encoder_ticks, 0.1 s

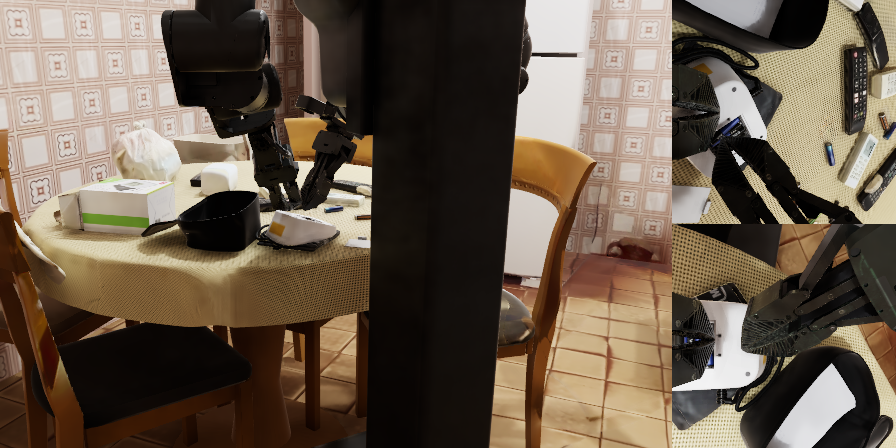R joints -12 -35 70 -130 24 58 51, 170 36 77, -7 49 -87, 98 17 2, 0. L joints 54 23 -13 -142 12 42 -2, 164 81 81, 49 -43 -76, -42 -88 23, 0. Camera -1059 612 435, 85 -45 -28, -46 -89 0
1906,1646,2842,566,2324,2703,2624,0,2661,2305,1897,436,2180,2523,2028,0

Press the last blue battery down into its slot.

1911,1647,2840,586,2319,2687,2615,0,2658,2304,1896,439,2179,2529,2030,0
